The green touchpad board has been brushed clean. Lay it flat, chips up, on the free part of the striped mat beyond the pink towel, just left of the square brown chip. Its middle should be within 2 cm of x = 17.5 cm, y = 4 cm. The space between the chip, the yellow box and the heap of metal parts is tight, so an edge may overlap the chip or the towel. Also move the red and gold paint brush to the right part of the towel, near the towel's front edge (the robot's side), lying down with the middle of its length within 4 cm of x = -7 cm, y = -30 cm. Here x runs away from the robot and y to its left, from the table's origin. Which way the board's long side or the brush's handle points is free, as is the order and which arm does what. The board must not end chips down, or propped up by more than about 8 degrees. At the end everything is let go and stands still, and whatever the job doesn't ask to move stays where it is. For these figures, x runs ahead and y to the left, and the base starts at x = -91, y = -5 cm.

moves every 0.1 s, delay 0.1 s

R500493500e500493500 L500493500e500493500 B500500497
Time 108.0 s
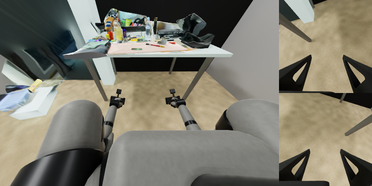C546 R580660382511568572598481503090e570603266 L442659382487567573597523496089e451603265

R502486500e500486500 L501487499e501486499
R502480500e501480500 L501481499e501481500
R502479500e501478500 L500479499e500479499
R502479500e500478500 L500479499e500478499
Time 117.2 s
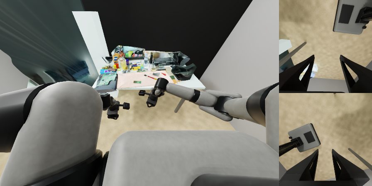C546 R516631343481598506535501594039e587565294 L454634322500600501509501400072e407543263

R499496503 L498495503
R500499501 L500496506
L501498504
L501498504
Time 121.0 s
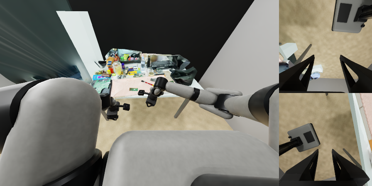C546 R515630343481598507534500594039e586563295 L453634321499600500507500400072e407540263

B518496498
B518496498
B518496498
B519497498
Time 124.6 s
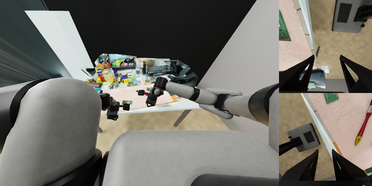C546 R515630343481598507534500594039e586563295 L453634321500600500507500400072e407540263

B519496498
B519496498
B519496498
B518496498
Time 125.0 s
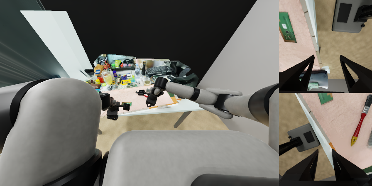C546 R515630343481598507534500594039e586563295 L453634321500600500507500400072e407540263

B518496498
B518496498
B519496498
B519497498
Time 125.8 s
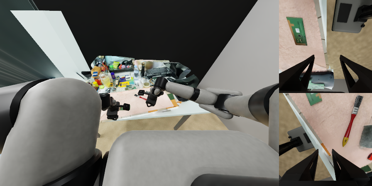C546 R515630343481598507534500594039e586563295 L453634321500600500507500400072e407540263

B519496498
B519496497
B519496497
B519496498
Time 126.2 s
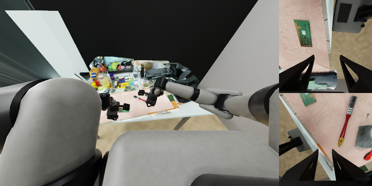C546 R515630343481598507534500594039e586563295 L453634321500600500507500400072e407540263

B519497498
B519497498
B519497498
B519496498
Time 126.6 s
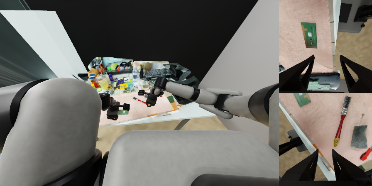C546 R515630343481598507534500594039e586563295 L453634321500600500507500400072e407540263

B519496498
B519496498
B519496498
B519496498
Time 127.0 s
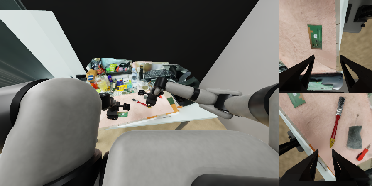C546 R515630343481598507534500594039e586563295 L453634321500600500507500400072e407540263

B519496498
B519496498
B518497498
B518497498
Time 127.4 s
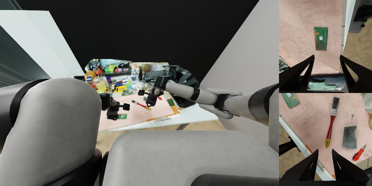C546 R515630343481598507534500594039e586563295 L453634321500600500507500400072e407540263

B518497498
B519496498
B519496497
B519496498
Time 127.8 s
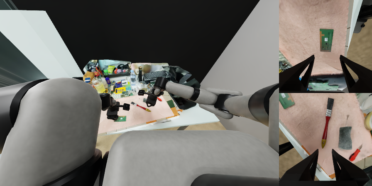C546 R515630343481598507534500594039e586563295 L453634321500600500507500400072e407540263

B519496498
B519496498
B519496498
B514497498
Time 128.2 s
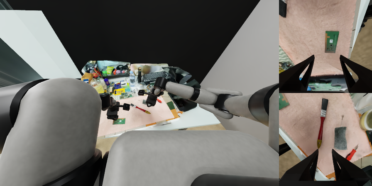C546 R515630343481598507534500594039e586563294 L453634321500600500507500400072e407540263

B509498499
hold
hold
hold
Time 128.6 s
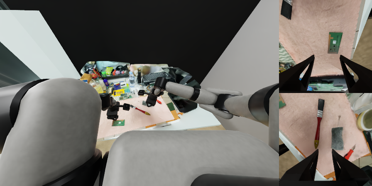C546 R515630343481598507534500594039e586563295 L453634321500600500507500400072e407540263

hold
L501501498
L502504497
L502504497
L503505497
L503507494e503496504
L503506494e503495504
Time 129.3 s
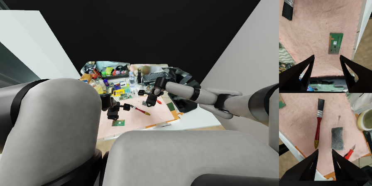C546 R515630343481598507534500594039e586563295 L455636320500600500507500400072e408540264

L501502499500501500500
L501499505
L501503500
L502504499
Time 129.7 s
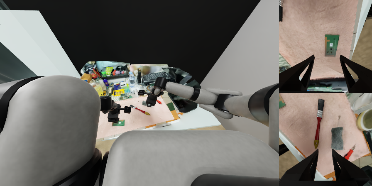C546 R515630343481598507534500594039e586563295 L455637318500600499507499400072e408540264

L502505498
L502505496e503496504
L503507494e503496505
L502503498501501500500
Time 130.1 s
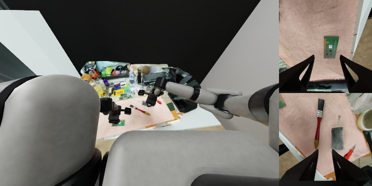C546 R515630343481598507534500594039e586563295 L456640316500600498506498400072e409541265

L502500504
L501503499
L502504498
L502504497
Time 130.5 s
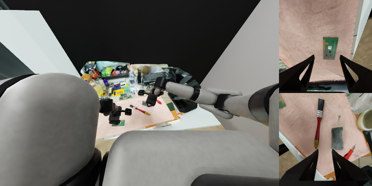C546 R515630343481598507534500594039e586563295 L456640316500600501506501400072e409540266

L503507494499501500500
L503508494e503500505
L502507495e503499505
L502504499
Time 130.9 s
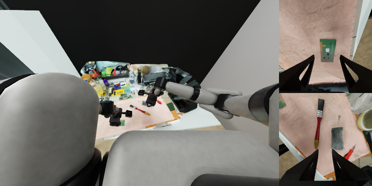C546 R515630343481598507534500594039e586563295 L457644312500600498505498400072e410541266

L502503504
L501504501
L502505500
L502507499
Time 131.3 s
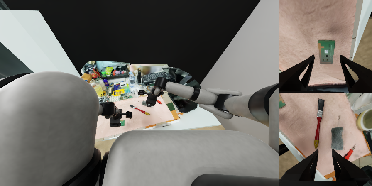C546 R515630343481598507534500594039e586563295 L458645313500600499505499400072e410542267

L501508499
L501507500
L501506501
L501506500
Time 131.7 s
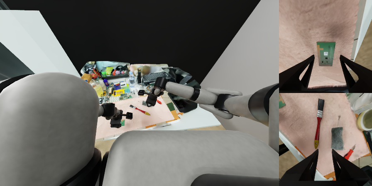C546 R515630343481598507534500594039e586563295 L458647313500600499505499400072e410544267

L501506501
L501506501
L501506502
L500500500
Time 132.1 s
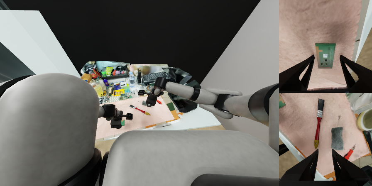C546 R515630343481598507534500594039e586563295 L458649313500600499505499400072e411545268

hold
L500499499
hold
L500502500
L500504500
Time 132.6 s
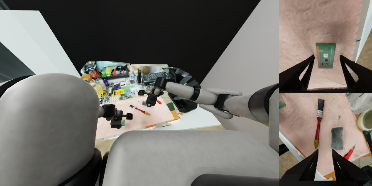C546 R515630343481598507534500594039e586563295 L458649313500600499505499400072e411545268

L501504499
L500503499
L500503499
L499503499
L500503499
L500503499
L500503499
L500503499
L499503499499500500495
L499503499499500500495
L500503499499500500495
L500503498500500500495
L499503498500500500495
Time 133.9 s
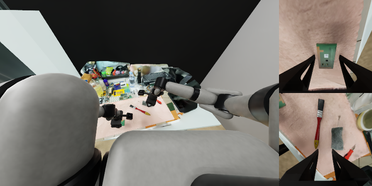C546 R515630343481598507534500594039e586563295 L458649313500600500505500400067e411545268

L500503497499500500495
L500503497499500500495
L500503498499500500495
L500503497499500500495
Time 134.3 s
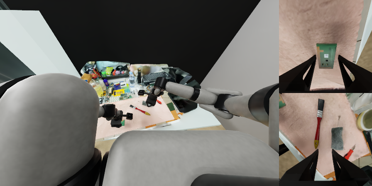C546 R515630343481598507534500594039e586563295 L458649313500600500505500400061e411545268

L499501497499500500495
L499500498499500500495
L500501498500500500495
L500500498500500500495
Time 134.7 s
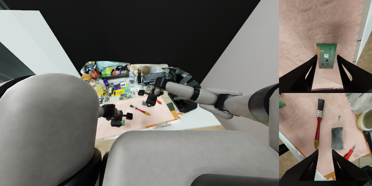C546 R515630343481598507534500594039e586563295 L458649313500600499505499400055e411545268

L500500498500500500495
L500500499500500500495
L500500500500500500495
L500500499500500500495
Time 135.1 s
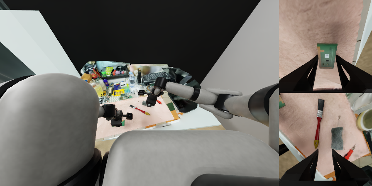C546 R515630343481598507534500594039e586563295 L458649313500600499505499400050e411545268

L499500499500500500495
L499500499500500500495
L500500499500500500495
L500500500500500500508
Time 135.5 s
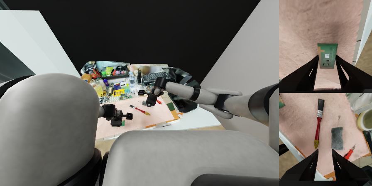C546 R515630343481598507534500594039e586563295 L458649313500600499505499400047e411545268

hold
hold
hold
L499486504
L497472510500499500500
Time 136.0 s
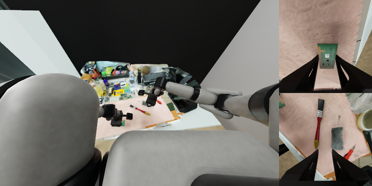C546 R515630343481598507534500594039e586563295 L458649313500600499505499400047e410544268

L496466512
L491476524501498501500
Re500492502 L489487533501497501500
Re500490503 L488493533500496501500
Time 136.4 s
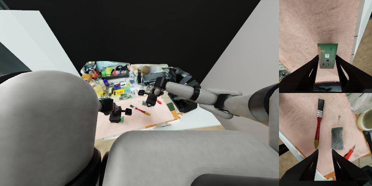C546 R515630343481598507534500594039e586563295 L455641319500600500507500400047e410540268

R501499502 L495495532500498499500
L494498534500498499500
L493498534501497500500
L494498534
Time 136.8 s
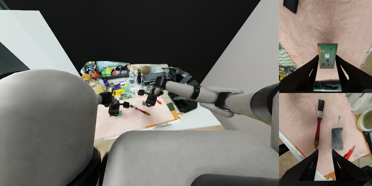C546 R515630343481598507534500594039e586561296 L450641333499600501512501401048e412543272

L495498535500498499500
Re500489503 L493497535
Re500488503 L494497536501498500500
R501498502 L494498536501498500500
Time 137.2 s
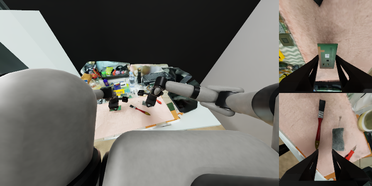C546 R515630342481598506534501594039e586560296 L446642346499600501516501401048e415547278

R500499502 L494497534501498500500
R490504499500502501500 L495497534501498500500
R480509498500504502500 L494498537501498500500
R476511496500505503500 L496497536501498499500
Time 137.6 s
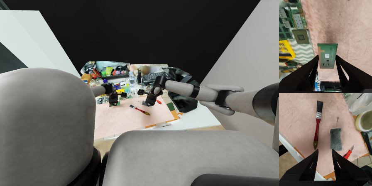C546 R512630346480597511537497593039e584561296 L442644359498600502520502402048e420551283

R475515490498504503500 L496496535501498499500
R475514493499505503500e483516501 L495497536501498499500
R476511495500505503500e483512502 L495496534500498500500
R477514496500505503500 L501495520
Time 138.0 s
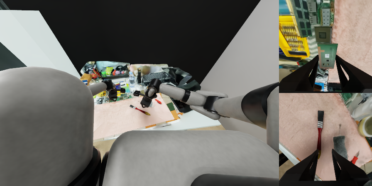C546 R504635344478597513543498590039e577570296 L437645372498600503524503403048e426555289

R478519493499505504500 L507494509
R481519494499504503500 L505494504
R488510495 L503494503
R494508499 L502494503
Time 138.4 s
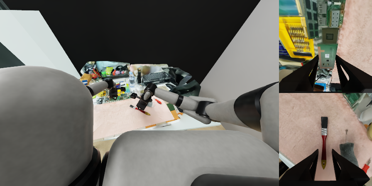C546 R497641342475596512548501588039e573576295 L439645373498600502524503403048e428556292

R498510501501501501500 L502494503
R500513499 L501494503
R499512496 L501496502
R499510497 L501498501
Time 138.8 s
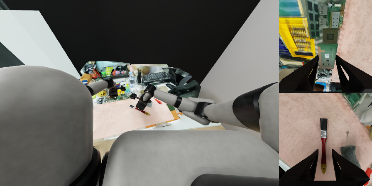C546 R497643343475596514549500587039e572577295 L439644374498600502523503403048e428556292

R499509497499501500500
R497509496
R497510496
R498506498
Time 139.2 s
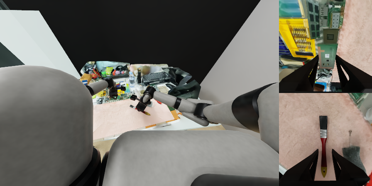C546 R497647343475596514550500587039e571578294 L439643374499600502523503403048e428556292

R498503497
R498501497
R498501497
R498501497
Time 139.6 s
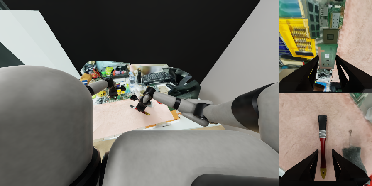C546 R497647343475596515550500587039e571578294 L439643374499600502523503403048e428556292

R499501498
hold
hold
hold
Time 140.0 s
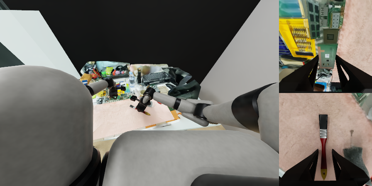C546 R497648343475596514549500587039e571578294 L439643374499600502523503403048e428556292

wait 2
L498502500
L497505501
L498505501
L499507499
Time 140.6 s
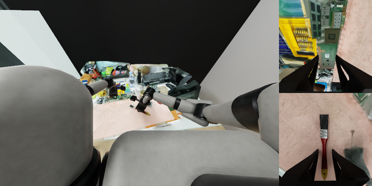C546 R497648343475596514549500587039e571578294 L438643375498600503523503403048e429556292

L500508499
L500508499
L500510497
L501510498
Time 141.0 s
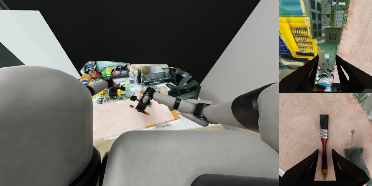C546 R497648343475596514549501587039e571578294 L438645375498600502523503403048e430557293

L500509498
L500509499
L500508500
L500509499
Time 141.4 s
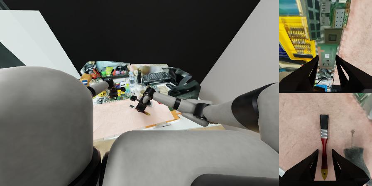C546 R497648342475596514549501587039e571578294 L438647375499600502523502403048e430558293

L500509499
L499508499
L500505499
L500503499
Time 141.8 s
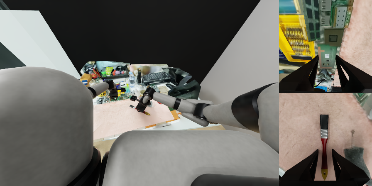C546 R497648342475596514549501587039e571578294 L438649375499600502523502403048e431559293

L500504499
L499504498
L500504499
L500504498
L501503498
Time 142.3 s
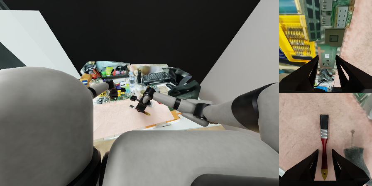C546 R497648342475596514549501587039e571578294 L438649375498600503523503403048e431559293

L501502498
L501502498
L500500500
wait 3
R500499500500500500495 L500500499500500500514
R500500500500500500495 L500500499500500500508
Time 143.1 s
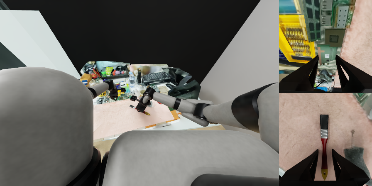C546 R497648342475596514549501587038e571578294 L438649375499600503523503403049e431559293

R500500500500500500490
R500500500500500500490
R500499500500500500490
R500499500500500500490
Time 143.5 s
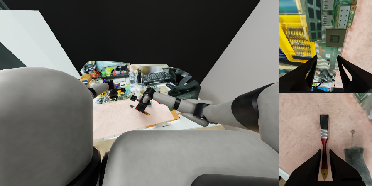C546 R497648342475596514549501587024e571578294 L438649376498600504523504403056e431559293

R500499500500500500490
R500499500500500500490
R500499500500500500495
R500499500500500500495
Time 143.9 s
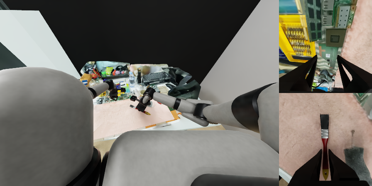C546 R497648342475596514549501587019e571578294 L438649376498600504523504403056e431559293

R500499500500500500495 L500487499
R500499500500500500505 L501474499
L498467499
L495465502
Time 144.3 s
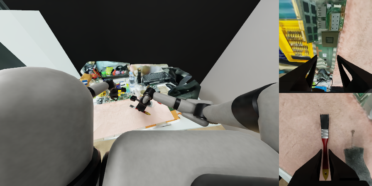C546 R497648342475596514549501587019e571578294 L440644373500600502523502403056e428557292

L495471501
L496479500
L497484498
L498485497
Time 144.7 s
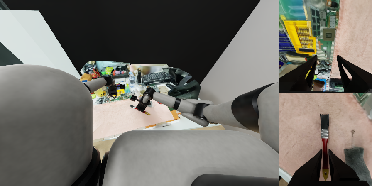C546 R497648342475596514549501587019e571578294 L439637373500600503523503403056e425552290

L498486497
L498487498
L498488498
L498488498
